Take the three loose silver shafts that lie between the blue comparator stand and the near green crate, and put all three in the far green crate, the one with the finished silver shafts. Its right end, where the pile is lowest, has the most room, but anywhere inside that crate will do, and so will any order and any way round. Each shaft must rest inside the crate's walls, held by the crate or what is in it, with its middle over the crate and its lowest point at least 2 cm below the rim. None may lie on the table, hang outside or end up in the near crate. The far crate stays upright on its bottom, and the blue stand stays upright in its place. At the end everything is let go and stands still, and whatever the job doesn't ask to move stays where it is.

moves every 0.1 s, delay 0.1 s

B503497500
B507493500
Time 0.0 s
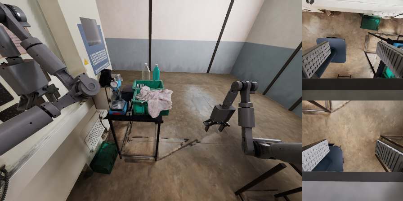C535 R600636361500600499600500501083e613607315 L389575336500600499496501600082e429551339 E500536

B510489500
B512487500
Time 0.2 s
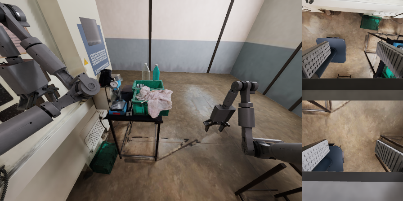C535 R600636361500600499600500501083e613607315 L389575336500600499496501600082e429551339 E500536

B512486500
B512487500
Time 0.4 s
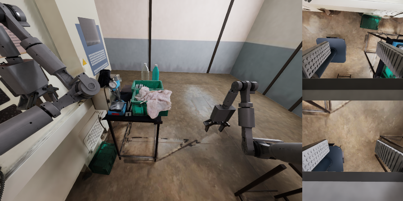C535 R600636361500600499600500501083e613607315 L389575336500600499496501600082e429551339 E500536

B512487500
B513487500
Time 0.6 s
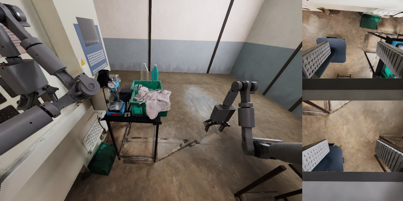C535 R600636361500600499600500501083e613607315 L389575336500600499496501600082e429551339 E500536

B513486500
B513486500
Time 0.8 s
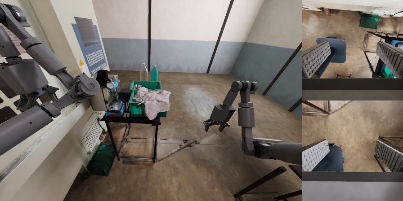C535 R600636361500600499600500501083e613607315 L389575336500600499496501600082e429551339 E500536

B513486500
B513487500
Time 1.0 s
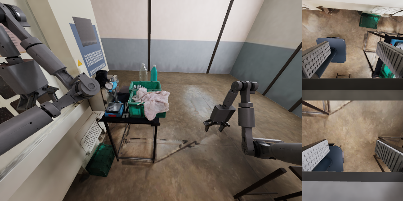C535 R600636361500600499600500501083e613607315 L389575336500600499496501600082e429551339 E500536

B513487500
B512487500
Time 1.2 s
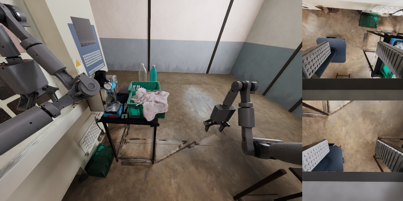C535 R600636361500600499600500501083e613607315 L389575336500600499496501600082e429551339 E500536

B512486500
B512486500
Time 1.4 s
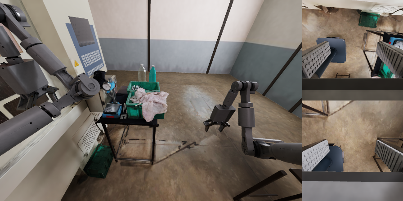C535 R600636361500600499600500501083e613607315 L389575336500600499496501600082e429551339 E500536

B513486500
B513487500
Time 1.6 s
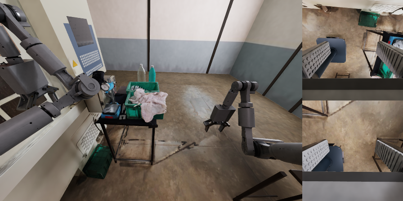C535 R600636361500600499600500501083e613607315 L389575336500600499496501600082e429551339 E500536

B513487500
B512487500
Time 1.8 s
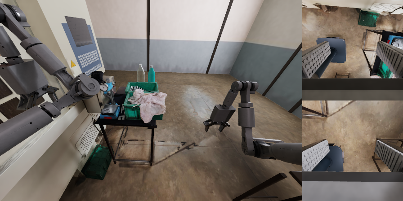C535 R600636361500600499600500501083e613607315 L389575336500600499496501600082e429551339 E500536

B512486500
B512486500
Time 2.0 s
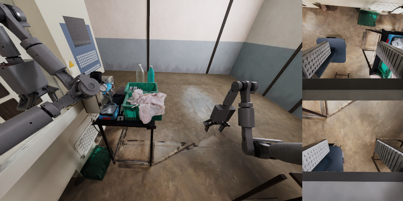C535 R600636361500600499600500501083e613607315 L389575336500600499496501600082e429551339 E500536

B513486500
B513487500
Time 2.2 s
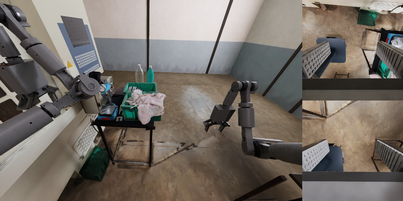C535 R600636361500600499600500501083e613607315 L389575336500600499496501600082e429551339 E500536

B513487500
B513487500
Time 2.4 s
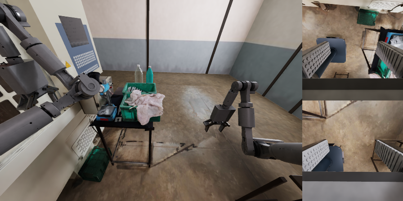C535 R600636361500600499600500501083e613607315 L389575336500600499496501600082e429551339 E500536

B512486500
B512486500
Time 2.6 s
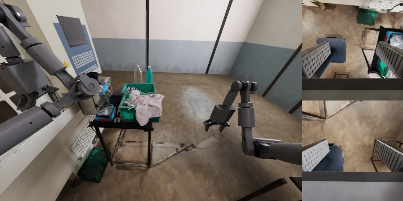C535 R600636361500600499600500501083e613607315 L389575336500600499496501600082e429551339 E500536

B512486500
B513487500
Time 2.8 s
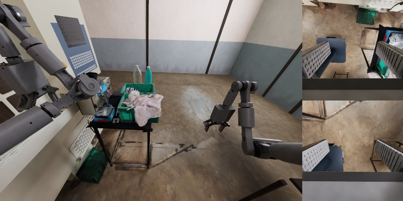C535 R600636361500600499600500501083e613607315 L389575336500600499496501600082e429551339 E500536

B513487500
B513487500
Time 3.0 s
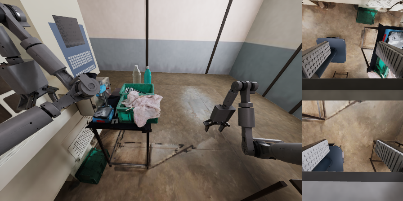C535 R600636361500600499600500501083e613607315 L389575336500600499496501600082e429551339 E500536

B513486500
B512486500
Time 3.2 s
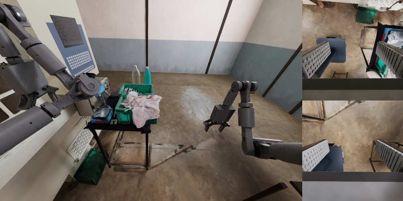C535 R600636361500600499600500501083e613607315 L389575336500600499496501600082e429551339 E500536

B512486500
B512487500
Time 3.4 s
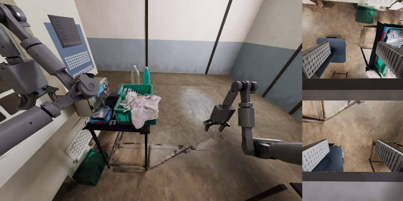C535 R600636361500600499600500501083e613607315 L389575336500600499496501600082e429551339 E500536

B513487500
B513487500
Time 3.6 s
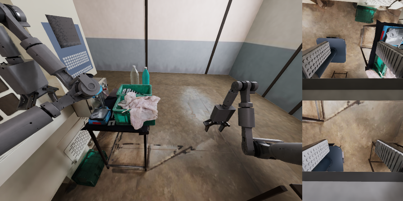C535 R600636361500600499600500501083e613607315 L389575336500600499496501600082e429551339 E500536

B513486500
B513486500
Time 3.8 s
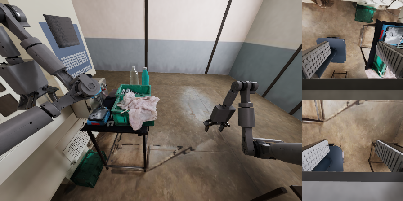C535 R600636361500600499600500501083e613607315 L389575336500600499496501600082e429551339 E500536

B513486500
B513486500
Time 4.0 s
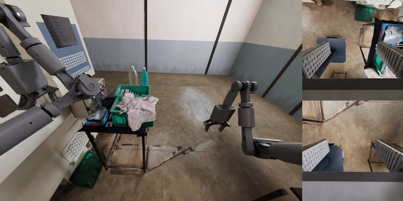C535 R600636361500600499600500501083e613607315 L389575336500600499496501600082e429551339 E500536

B512487500
B512487500
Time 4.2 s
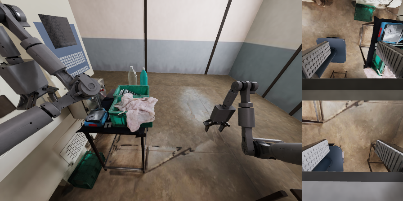C535 R600636361500600499600500501083e613607315 L389575336500600499496501600082e429551339 E500536

B512487500
B513487500
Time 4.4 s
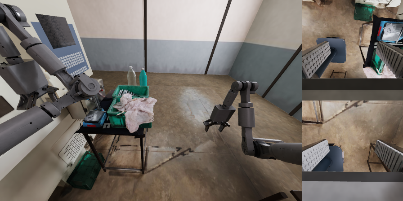C535 R600636361500600499600500501083e613607315 L389575336500600499496501600082e429551339 E500536

B513486500
B513486500
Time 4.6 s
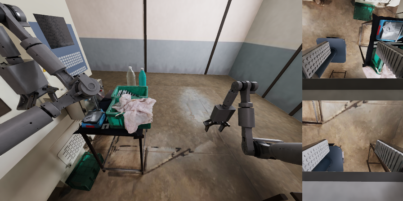C535 R600636361500600499600500501083e613607315 L389575336500600499496501600082e429551339 E500536

B513486500
B512486500
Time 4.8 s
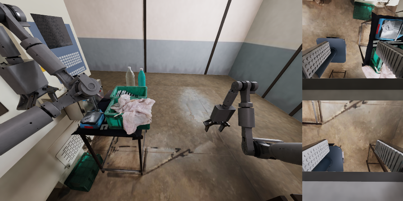C535 R600636361500600499600500501083e613607315 L389575336500600499496501600082e429551339 E500536

B512487500
B512487500
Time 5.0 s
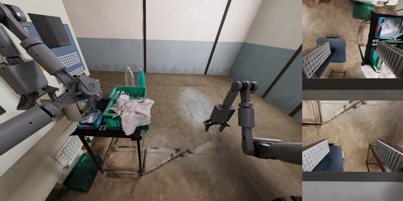C535 R600636361500600499600500501083e613607315 L389575336500600499496501600082e429551339 E500536

B513487500
B513487500
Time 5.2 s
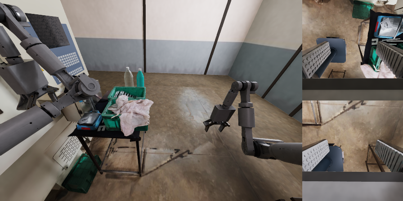C535 R600636361500600499600500501083e613607315 L389575336500600499496501600082e429551339 E500536

B513486500
B513486500
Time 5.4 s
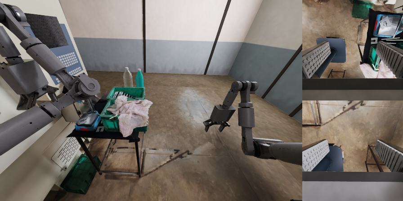C535 R600636361500600499600500501083e613607315 L389575336500600499496501600082e429551339 E500536

B512486500
B512486500
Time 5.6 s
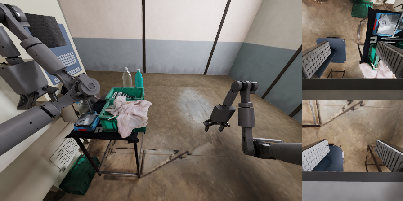C535 R600636361500600499600500501083e613607315 L389575336500600499496501600082e429551339 E500536

B512487500
B513487500
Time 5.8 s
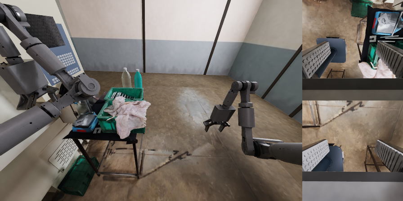C535 R600636361500600499600500501083e613607315 L389575336500600499496501600082e429551339 E500536

B513487500
B513487500
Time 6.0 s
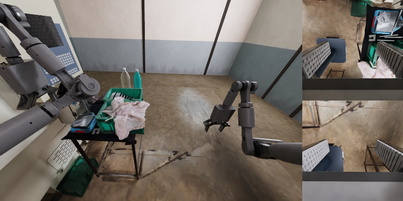C535 R600636361500600499600500501083e613607315 L389575336500600499496501600082e429551339 E500536

B513486500
B512486500
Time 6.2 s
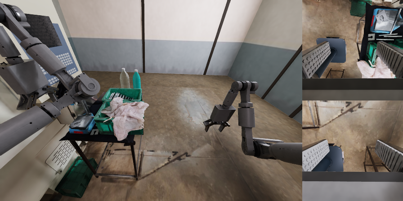C535 R600636361500600499600500501083e613607315 L389575336500600499496501600082e429551339 E500536

B512486500
B512486500
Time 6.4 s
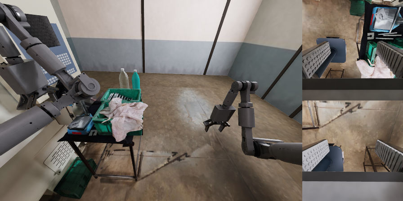C535 R600636361500600499600500501083e613607315 L389575336500600499496501600082e429551339 E500536

B513487500
B513487500
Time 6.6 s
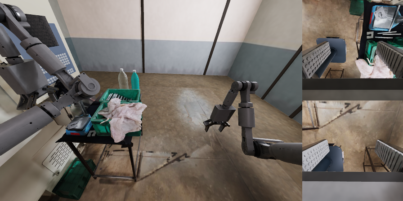C535 R600636361500600499600500501083e613607315 L389575336500600499496501600082e429551339 E500536

B513487500
B513487500
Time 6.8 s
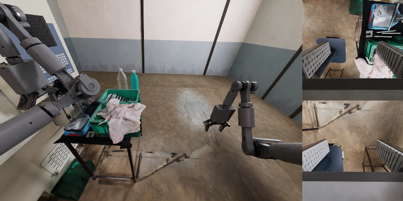C535 R600636361500600499600500501083e613607315 L389575336500600499496501600082e429551339 E500536

B512486500
B512486500
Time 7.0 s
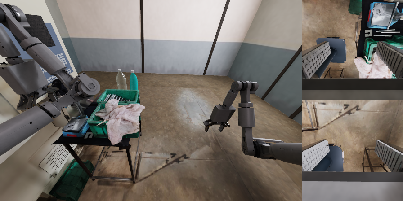C535 R600636361500600499600500501083e613607315 L389575336500600499496501600082e429551339 E500536

B512486500
B513487500
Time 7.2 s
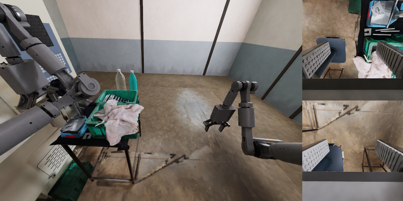C535 R600636361500600499600500501083e613607315 L389575336500600499496501600082e429551339 E500536

B513487500
B513487500
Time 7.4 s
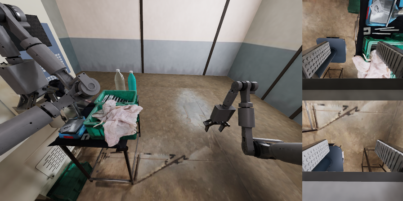C535 R600636361500600499600500501083e613607315 L389575336500600499496501600082e429551339 E500536

B513486500
B512486500
